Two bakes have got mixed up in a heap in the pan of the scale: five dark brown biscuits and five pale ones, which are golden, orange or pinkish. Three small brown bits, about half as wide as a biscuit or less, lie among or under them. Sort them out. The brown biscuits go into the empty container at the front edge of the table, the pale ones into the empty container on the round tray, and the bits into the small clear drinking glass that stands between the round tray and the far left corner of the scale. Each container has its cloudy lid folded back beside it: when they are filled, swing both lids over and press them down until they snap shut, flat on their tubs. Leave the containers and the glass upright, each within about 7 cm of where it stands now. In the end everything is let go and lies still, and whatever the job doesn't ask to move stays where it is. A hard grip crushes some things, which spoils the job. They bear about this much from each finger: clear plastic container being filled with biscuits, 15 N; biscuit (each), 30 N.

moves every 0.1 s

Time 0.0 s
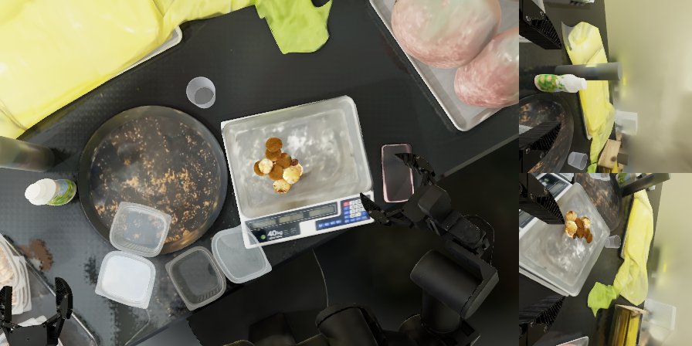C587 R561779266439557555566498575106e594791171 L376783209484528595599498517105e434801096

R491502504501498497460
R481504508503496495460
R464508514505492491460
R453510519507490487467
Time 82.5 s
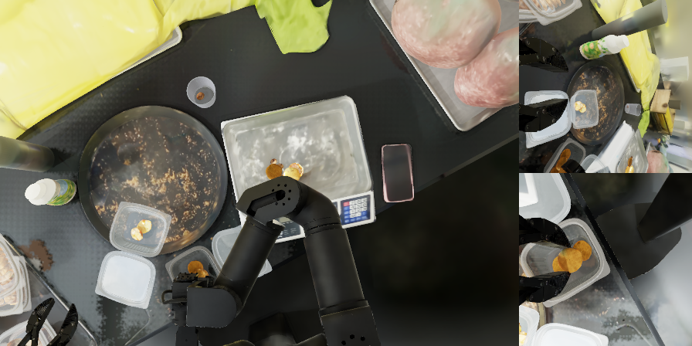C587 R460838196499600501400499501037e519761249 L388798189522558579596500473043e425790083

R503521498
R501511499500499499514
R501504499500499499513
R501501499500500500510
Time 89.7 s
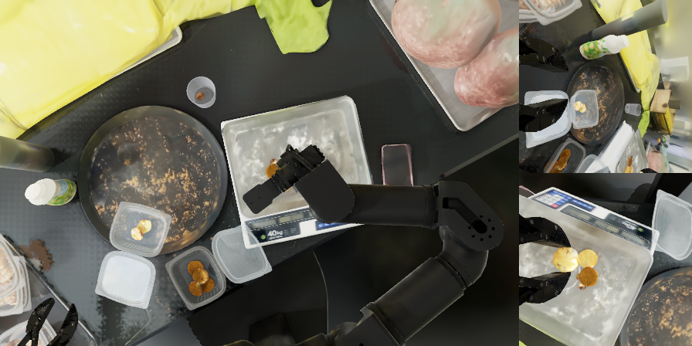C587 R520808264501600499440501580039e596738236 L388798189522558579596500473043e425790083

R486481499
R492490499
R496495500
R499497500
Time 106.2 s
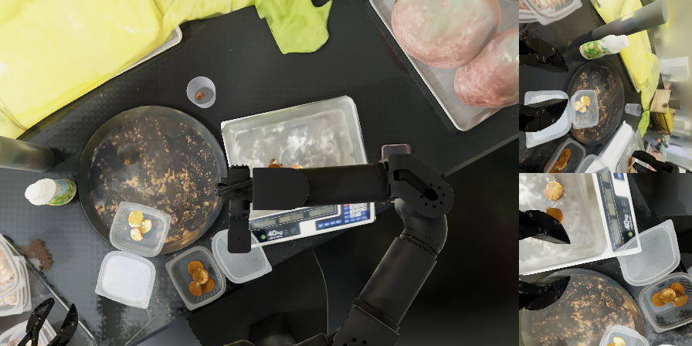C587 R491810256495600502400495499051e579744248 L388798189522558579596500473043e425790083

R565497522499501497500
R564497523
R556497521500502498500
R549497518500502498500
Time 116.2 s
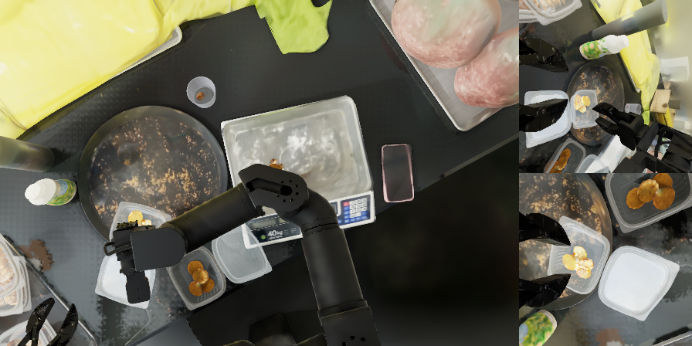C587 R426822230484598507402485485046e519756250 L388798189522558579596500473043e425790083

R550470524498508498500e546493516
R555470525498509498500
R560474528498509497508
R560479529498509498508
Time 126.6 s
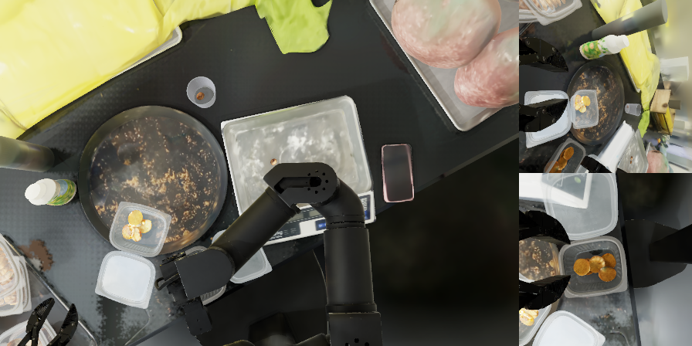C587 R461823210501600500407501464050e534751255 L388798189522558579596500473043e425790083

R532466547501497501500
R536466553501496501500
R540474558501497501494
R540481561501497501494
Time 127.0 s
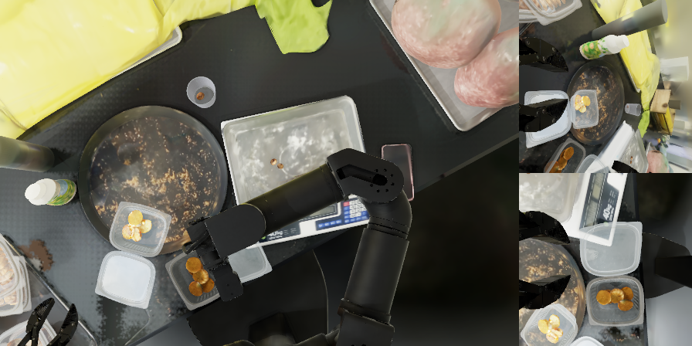C587 R477811231500600500409500458048e558742255 L388798189522558579596500473043e425790083

R543490560500498501488
R542494561500498501488
R544496560500498500488
R543496560501498500489
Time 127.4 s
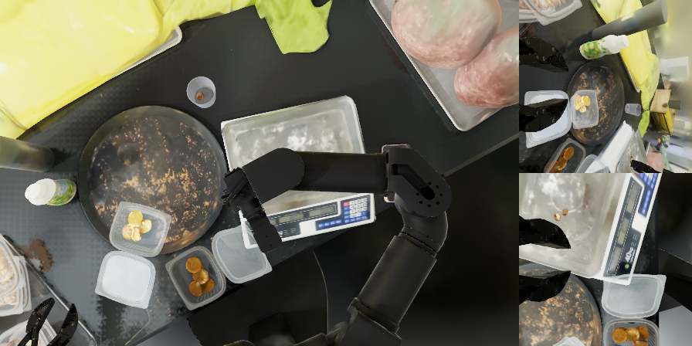C587 R495809255500600500412500453034e575738250 L388798189522558579596500473043e425790083

R538497554500498500493
R533497548500498501500
R524497534
R517498524
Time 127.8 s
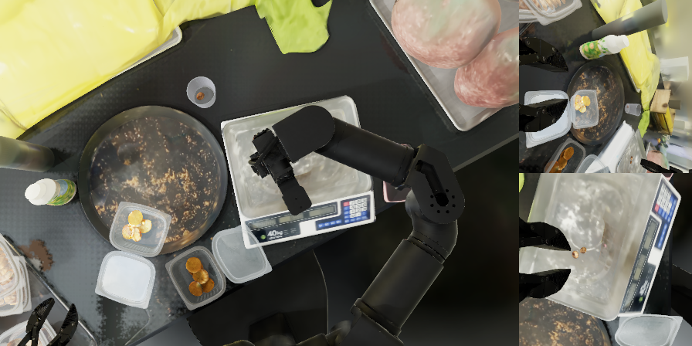C587 R507808272500600500413500451029e580737248 L388798189522558579596500473043e425790083

R507499511
R501499504
R499499500
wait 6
R499508501500499499500
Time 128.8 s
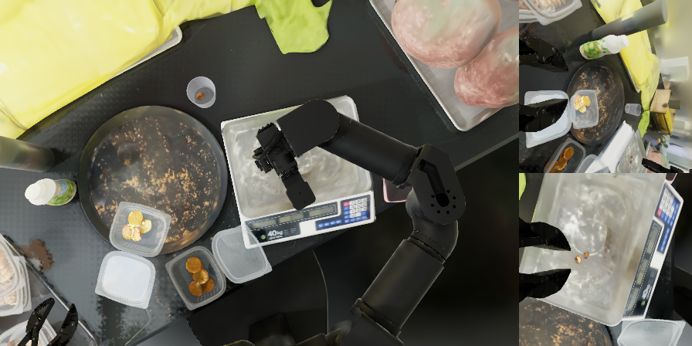C587 R509809274499600501413500451029e579737248 L388798189522558579596500473043e425790083

R499516502
R499525500498500499500
R500529500497500499500
R501526499
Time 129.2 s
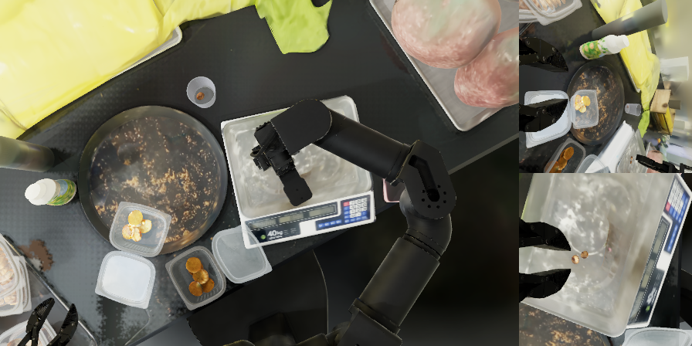C587 R508817275500600499413500450029e577740249 L388798189522558579596500473043e425790083

R501521498
R501516498
R500513498
R500510499
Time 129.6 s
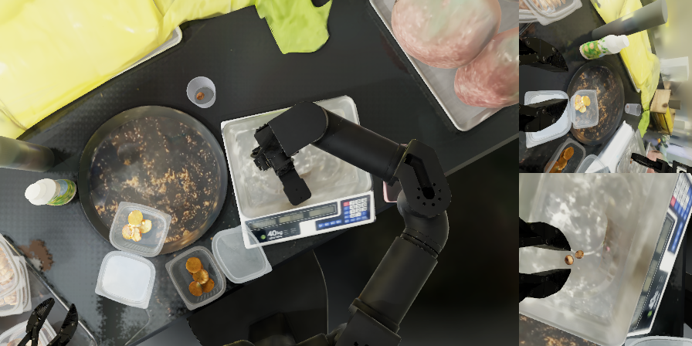C587 R508823275500600499413500450029e576742250 L388798189522558579596500473043e425790083

R500507499
R500504499
R500502499e500506499
R500502499500500500494
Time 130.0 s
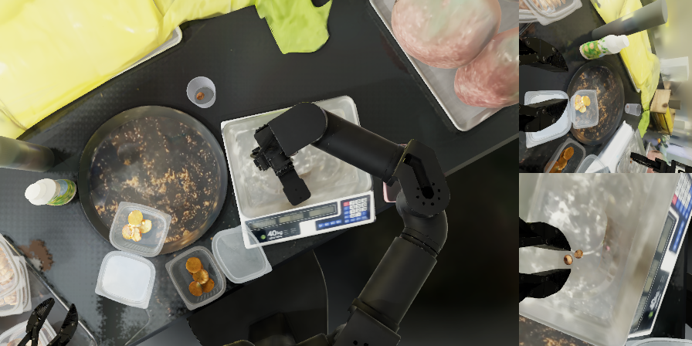C587 R508824275500600499413500450029e576743249 L388798189522558579596500473043e425790083

R501502499500500500494
R501502499500500499488
R501502498499500499488
R500502498499500500488
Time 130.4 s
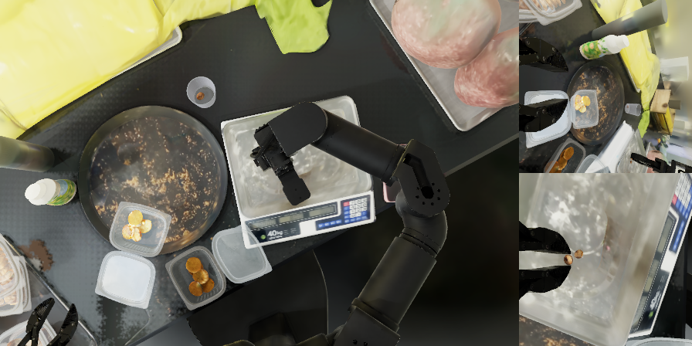C587 R508824275500600499413500450017e576744249 L388798189522558579596500473043e425790083

R501502499500500500490
R501502499500500500491
R501502499500500500495
R501502499500500500495
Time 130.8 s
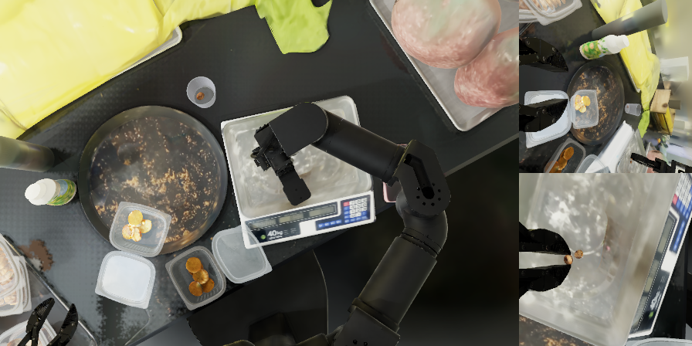C587 R508824275500600499413500450016e576744249 L388798189522558579596500473043e425790083

R501502499499500500495
R501502499499500499504
R501502499
R501502499
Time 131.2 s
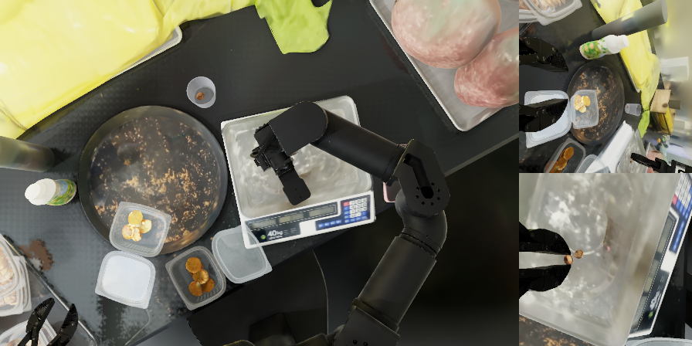C587 R508824275500600499413500450016e576744249 L388798189522558579596500473043e425790083

R501502499
R501502499
R501502499
R501502499
R501502499
R501502499
R501502499
R501502499
R501502499
R501493499500501500500
R501484499500502500500
R499470503501510500500
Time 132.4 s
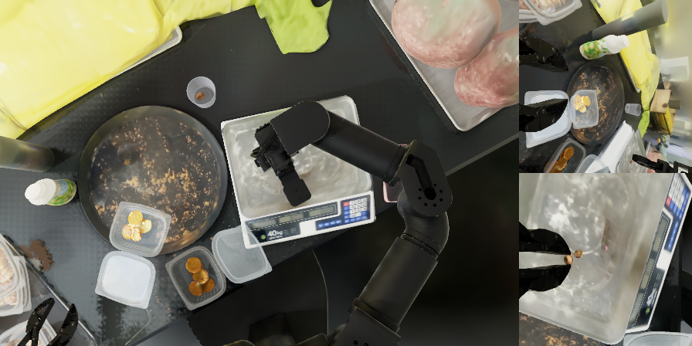C587 R508820274501600498411499454016e577742249 L388798189522558579596500473043e425790083

R497460505502516500500
R488463514503519501500
R478468523503520501500
R478478522502515500500
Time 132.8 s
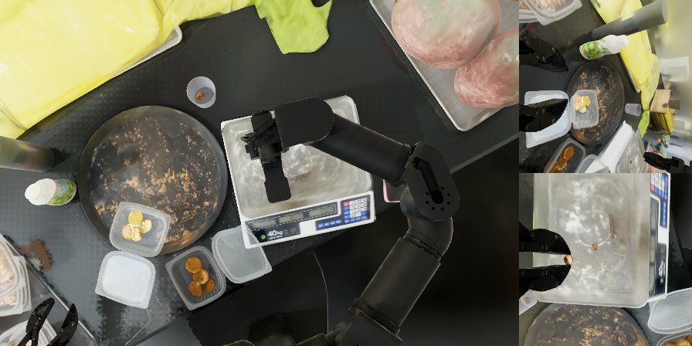C587 R503807280500600500402500479016e577738249 L388798189522558579596500473043e425790083

R481485518501511501500
R491492510500506500500
R497495504
R499497502
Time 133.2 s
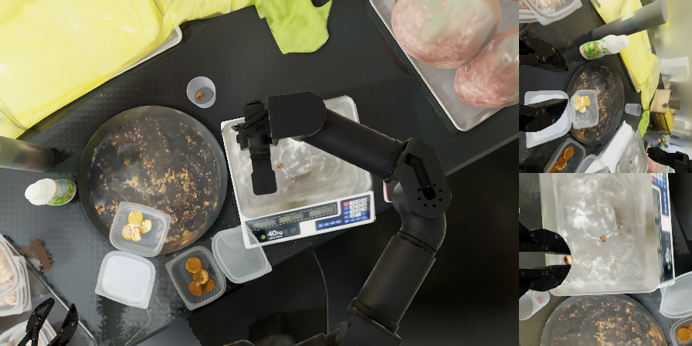C587 R499805283500600500401500486016e574738251 L388798189522558579596500473043e425790083

R500498501
R500498501
R500498501
R500498501
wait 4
R493501507501503501500
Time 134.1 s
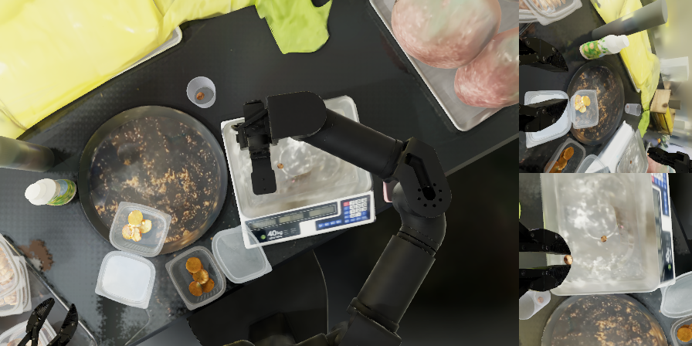C587 R499804284500600500401500487016e573738251 L388798189522558579596500473043e425790083

R487503513502507502500
R475505522502512503500
R468507529502516503500
R459509537503520504500
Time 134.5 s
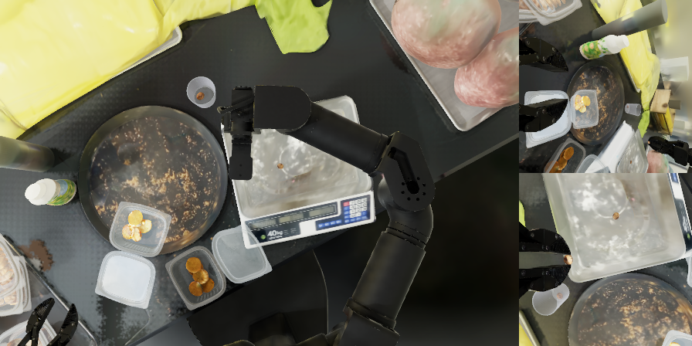C587 R488806295496600504400496507016e564739254 L388798189522558579596500473043e425790083

R454510542503522505500
R454511542503522505500
R456511541503522504500
R463522534503522504500
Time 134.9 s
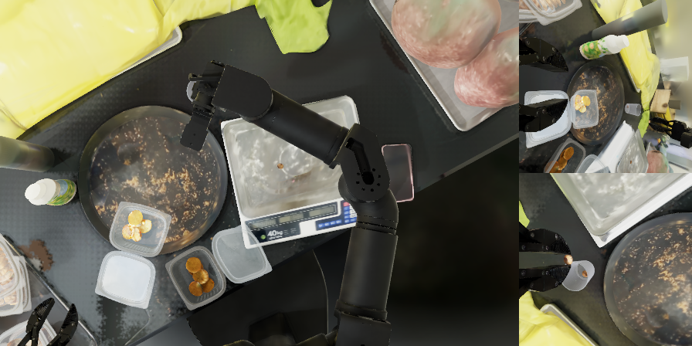C587 R470810312492599511409488539016e546742257 L388798189522558579596500473043e425790083

R468532529503521504500e458523497
R479539519501515502500e466525495
R484540510500510502500
R493535508500506501500
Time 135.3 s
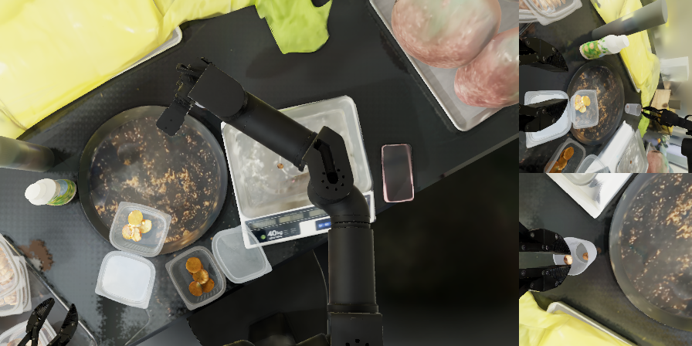C587 R461824320491598516419483556016e533749255 L388798189522558579596500473043e425790083

R497532504
R499526503
R499521501
R500512501500499499514
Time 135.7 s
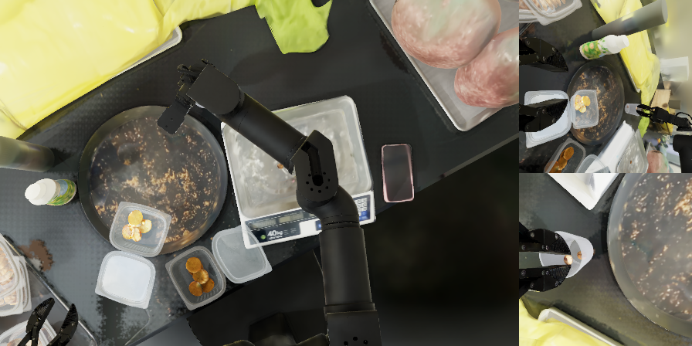C587 R461833321491598515419484557017e528753254 L388798189522558579596500473043e425790083

R500506500500499499507
R499502500
hold
hold
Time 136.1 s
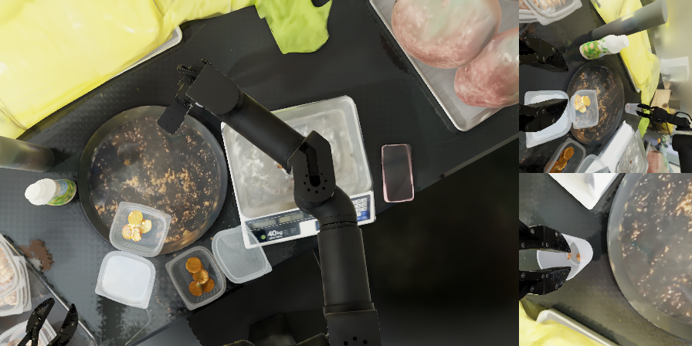C587 R461833321491598515419484557022e527753253 L388798189522558579596500473043e425790083

hold
hold
hold
hold
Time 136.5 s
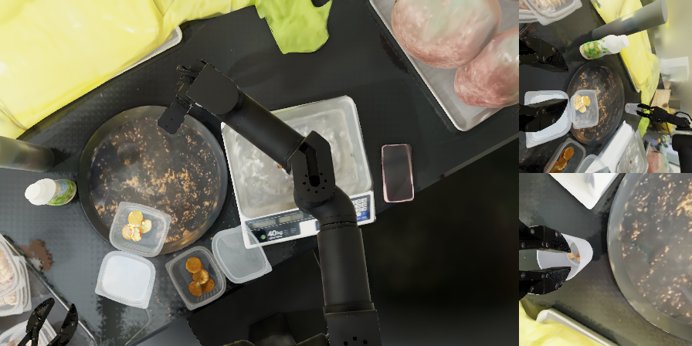C587 R461833321491598516419484556022e528753254 L388798189522558579596500473043e425790083

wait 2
R501490497
R502479496
R507461494
R510449491
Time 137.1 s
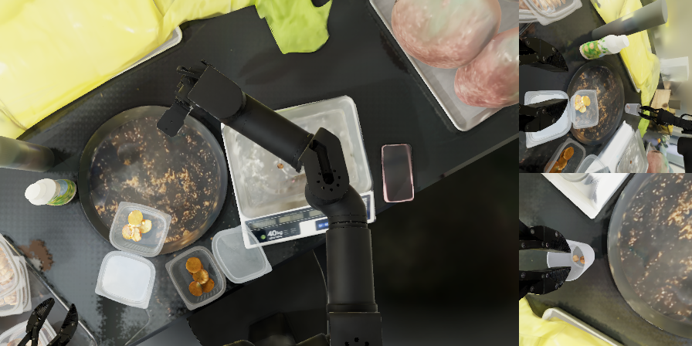C587 R463824318492599515419485556022e535750255 L388798189522558579596500473043e425790083

R518450483499501500500
R525456475497501499500
R536473466497501499500
R543486460497501499500e557504493
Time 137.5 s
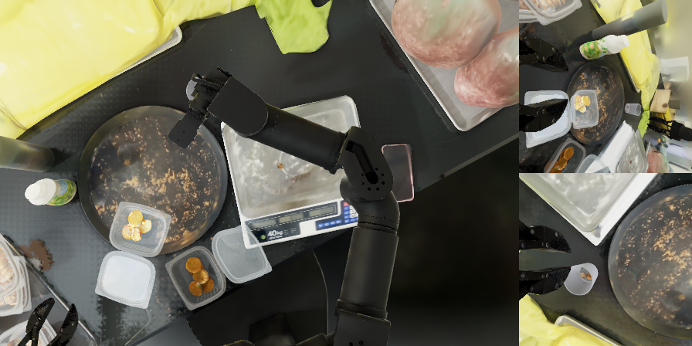C587 R475810307494599511420489558022e553745256 L388798189522558579596500473043e425790083

R550495452496501498500e559507487
R551497448496501499500
R553496448496501498500
R554496449495501498500
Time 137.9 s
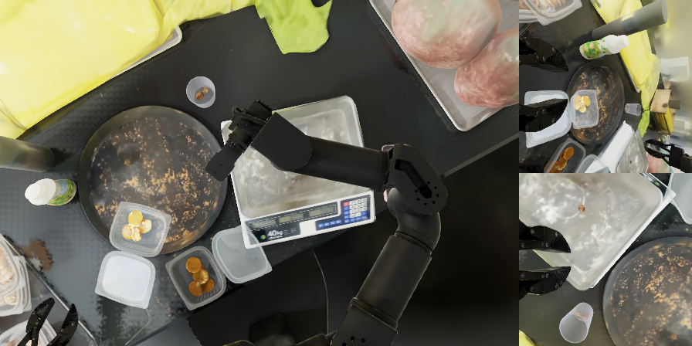C587 R497809286497600505420495560022e576746249 L388798189522558579596500473043e425790083

R547496455496501498500
R542496461497501498500
R529497471
R521497482499501499500
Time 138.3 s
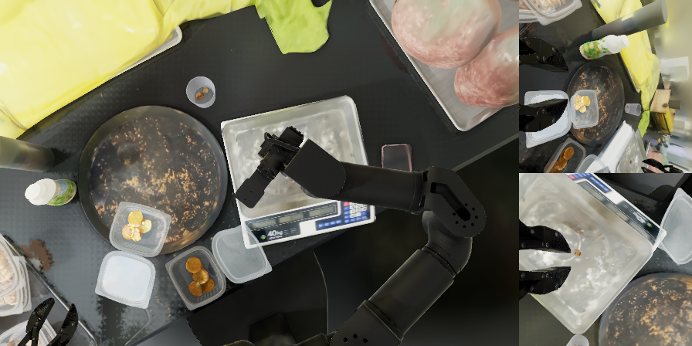C587 R512809272500600501421499561022e590743240 L388798189522558579596500473043e425790083

R510498491
R504498498
R501498500
R501498500
R501498500
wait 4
R500508500
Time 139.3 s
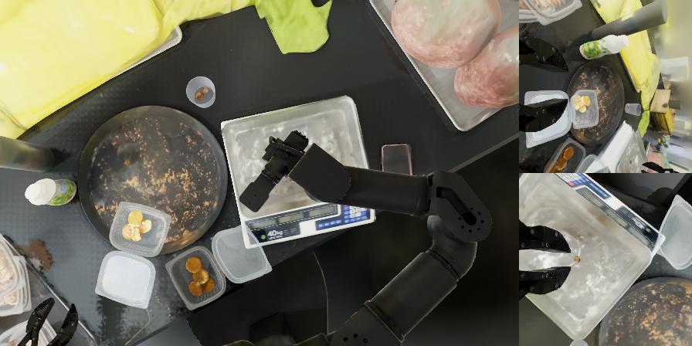C587 R513808271500600501421500561022e592743239 L388798189522558579596500473043e425790083

R500516500499500500500
R501525499
R500529499498499499500
R501527498
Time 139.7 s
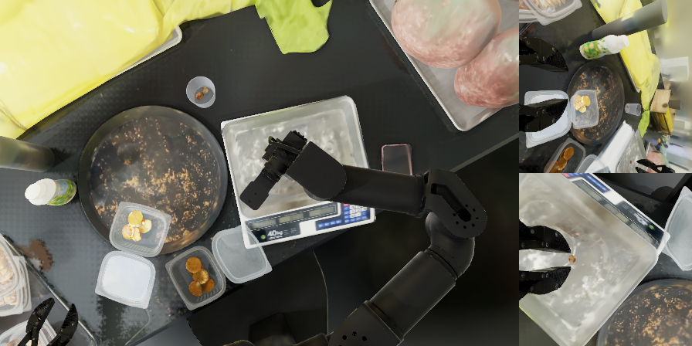C587 R513817271500600499421501561022e592745239 L388798189522558579596500473043e425790083

R500522498
R500516499
R500513499
R500510500
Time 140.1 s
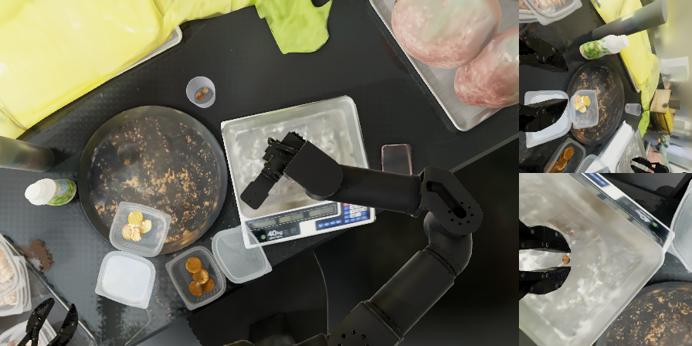C587 R514823271501600499421501561022e591747239 L388798189522558579596500473043e425790083

R500508499
R499504499
R499502499
R499502499500500500494
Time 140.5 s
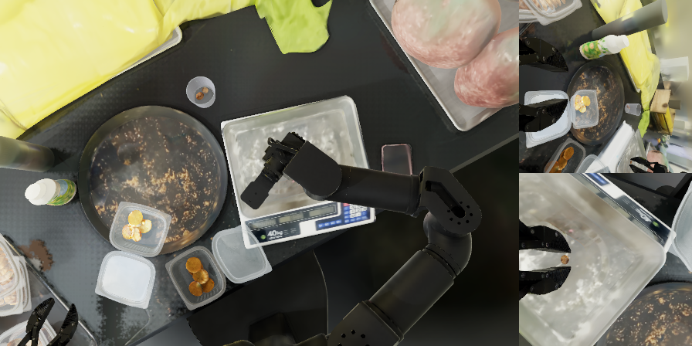C587 R514824271501600499421501561022e591747239 L388798189522558579596500473043e425790083

R499502499500500500494
R500502499500500500489
R500502499500500500490
R500502499500500500491
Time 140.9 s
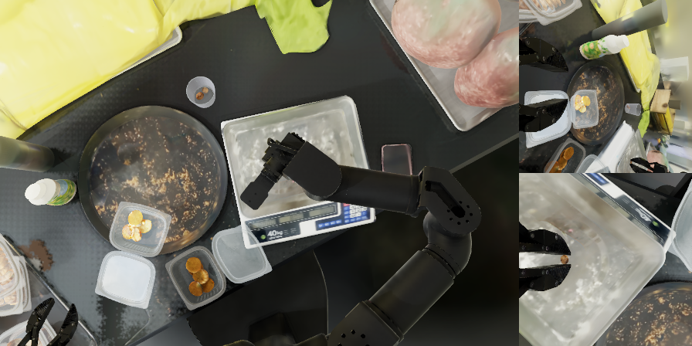C587 R513824271501600499421501561014e591747239 L388798189522558579596500473043e425790083

R500502500500500500492
R500502500500500500495
R500502499500500500495
R500502499500500500504
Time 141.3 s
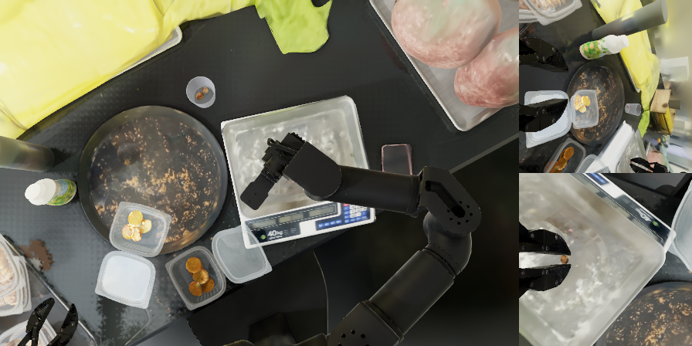C587 R513824271501600499421501561014e591747239 L388798189522558579596500473043e425790083

R500502500
R501502500
R500502499
R500502499
R501502499
R501502499
R500502499
R500502499
R501502499
R501502499
R500502499
R500502499
R501493499
R501485499
R499469502
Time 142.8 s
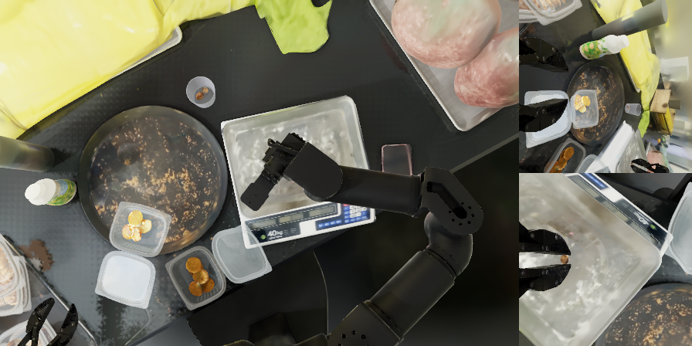C587 R514820270501600498421502561014e591746240 L388798189522558579596500473043e425790083

R497459505
R486461516
R477467524503500501500
R476477523
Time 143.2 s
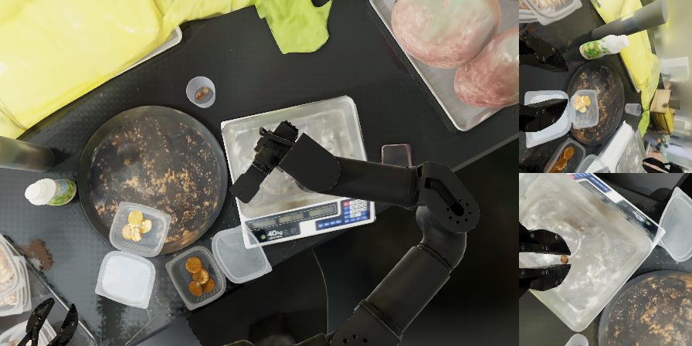C587 R508807275501600499421501561014e587744243 L388798189522558579596500473043e425790083

R481484519
R490492511
R496495505
R500497502
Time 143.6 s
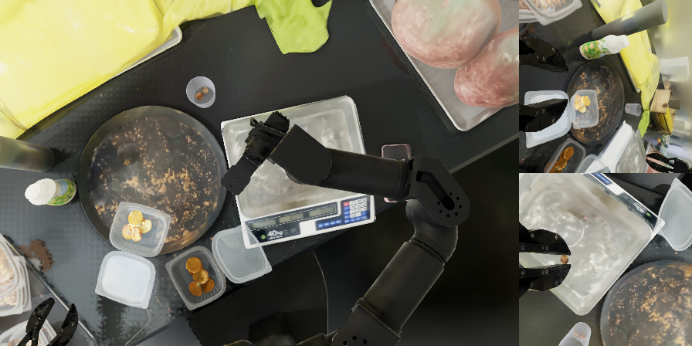C587 R504805279501600500421500561014e583744246 L388798189522558579596500473043e425790083

R500498501
R500498501
R500498501
hold
hold
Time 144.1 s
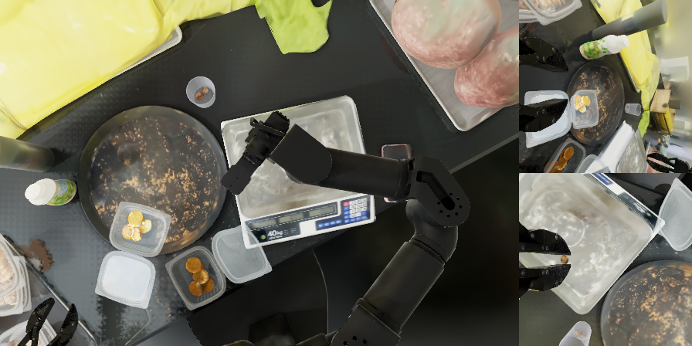C587 R504804279500600500421500561014e582744246 L388798189522558579596500473043e425790083

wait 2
R493501507501502501500
R485502514501503502500
R472505525502505502500
R465506533503507502500
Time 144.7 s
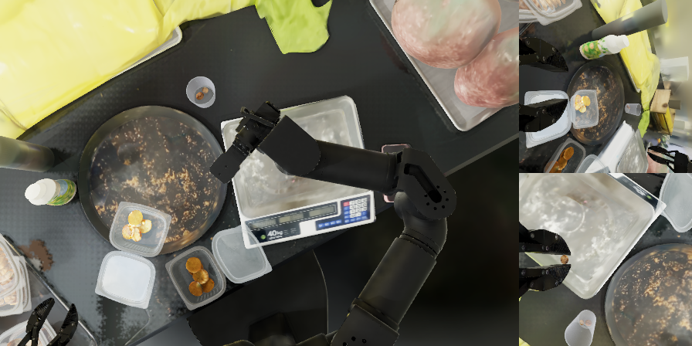C587 R497805287498600503424497565014e575745250 L388798189522558579596500473043e425790083

R455508540504508503500
R450509546504509504500
R450510547504509504500
R452510546504510503500
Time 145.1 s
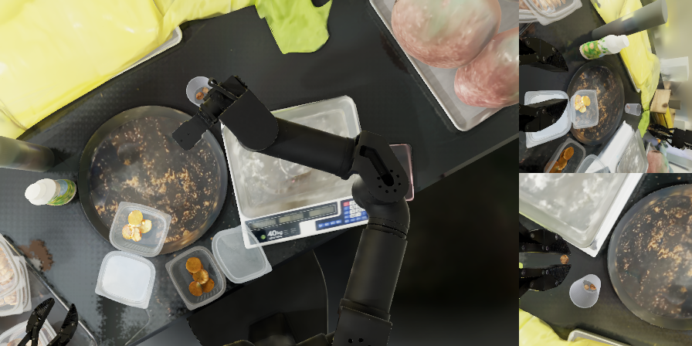C587 R477809306494599510433489574014e554748255 L388798189522558579596500473043e425790083

R458519540503509503500
R463528534503508503500
R477538524502507501500
R484542515502506501500
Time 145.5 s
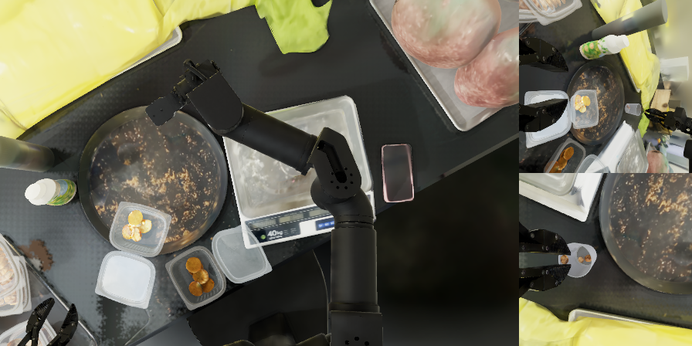C587 R463819319491598515442482580014e535751255 L388798189522558579596500473043e425790083

R492540509501503500500
R497536504
R499528503
R500523502
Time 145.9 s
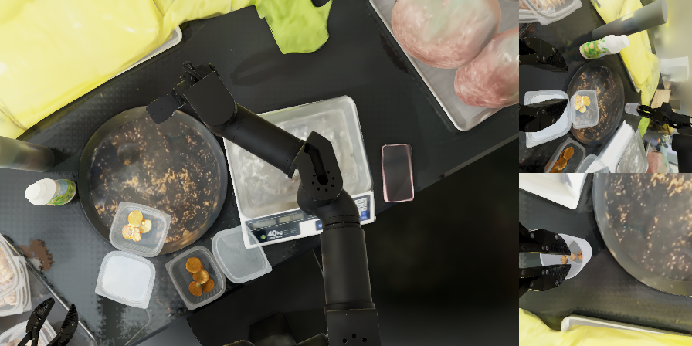C587 R461832321491598516443482580014e529756253 L388798189522558579596500473043e425790083

R499513501500500500514
R500506499500500500506
R499502499
hold
